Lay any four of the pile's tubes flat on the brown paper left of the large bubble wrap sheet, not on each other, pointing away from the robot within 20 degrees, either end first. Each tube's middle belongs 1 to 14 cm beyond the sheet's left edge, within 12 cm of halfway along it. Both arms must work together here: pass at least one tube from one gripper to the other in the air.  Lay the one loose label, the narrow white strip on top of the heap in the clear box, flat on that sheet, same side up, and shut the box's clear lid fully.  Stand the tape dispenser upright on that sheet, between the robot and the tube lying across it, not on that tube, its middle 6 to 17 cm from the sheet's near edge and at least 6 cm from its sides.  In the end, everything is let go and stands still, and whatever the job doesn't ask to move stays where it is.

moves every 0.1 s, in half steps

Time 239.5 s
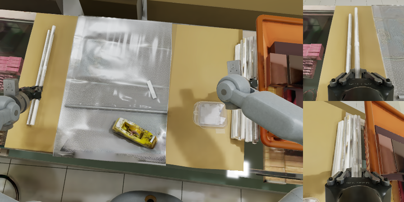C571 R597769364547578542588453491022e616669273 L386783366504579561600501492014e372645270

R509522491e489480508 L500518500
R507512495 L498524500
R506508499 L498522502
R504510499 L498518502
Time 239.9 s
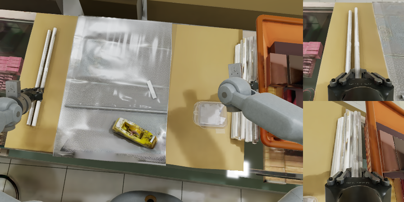C571 R598772363547578541587452491022e615667273 L386787366504579561600500492014e371648272

R506512497e489488508 L500514500
R506512497e487482510 L500508500
R504504501 L500506500
R504504499498502500478 L500502502502500500514
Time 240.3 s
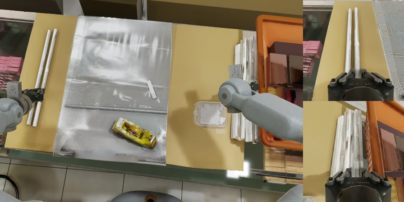C571 R599773362547578541588453491018e614665274 L386789366504579561600501492014e371650273

R502502500498502500478 L500500502502500500511
R502500500500500498487 L500500500500500500509
R500500500500500498488
R498502500500500500488
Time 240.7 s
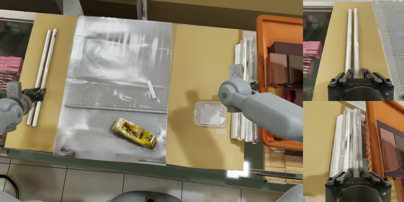C571 R599773362547578541587452490013e614665274 L386789366504579562600500493024e371650273

R498502500500500500488
hold
R498496500 L500490500
R494492501 L500482498
